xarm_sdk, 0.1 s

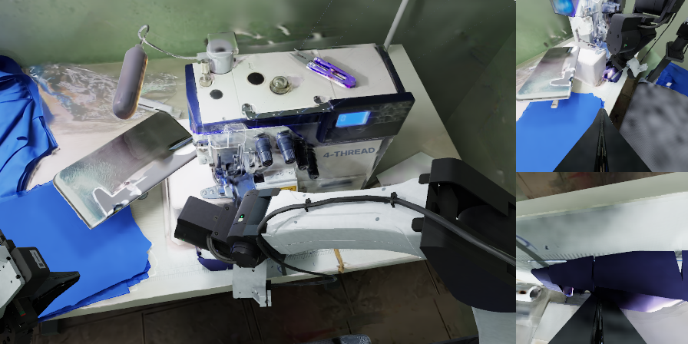R 267 -80 13, 45 -15 -88, 13 99 -10, 0. L 183 185 150, 44 -77 -47, -87 -50 0, 0. Camera -16 11 709, 50 -15 -85, -17 -98 8
right.set_servo_cartesian([267.3, -80.0, 13.1, -173.3, 27.5, 175.8])
right.set_gripper_position(0)
left.set_servo_cartesian([182.8, 185.3, 150.4, 179.9, -62.0, -60.0])
left.set_gripper_position(0)

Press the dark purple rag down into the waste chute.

right.set_servo_cartesian([267.2, -97.0, -15.8, -170.3, 25.8, 176.5])
